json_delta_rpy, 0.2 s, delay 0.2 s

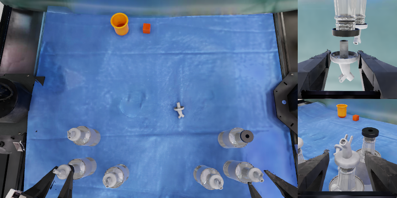R -208 -232 165, 83 56 0, 56 -83 0, 42. L -196 218 187, 91 -30 -29, 32 95 1, 31. Camera -142 5 680, 24 4 -97, 1 -100 -4

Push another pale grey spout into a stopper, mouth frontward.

{"right": {"grip": 0.62}, "left": {"position": {"x": 0.6, "y": 0.0, "z": -0.5}, "grip": 0.00}}
